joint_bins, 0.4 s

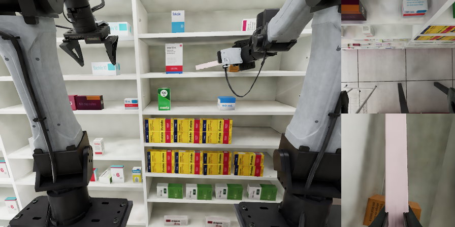R joints -7 84 61 13 -27 -103, 467 -195 196, 93 34 -16, 9 20 98, 14. L joints 14 78 98 -85 7 12, 274 258 194, 44 -1 -90, 0 -100 1, 98. Camera -254 4 173, 96 6 -26, 6 -100 -2

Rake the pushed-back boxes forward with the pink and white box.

99 125 126 126 112 124 25 128 128 128 128 128 128 255
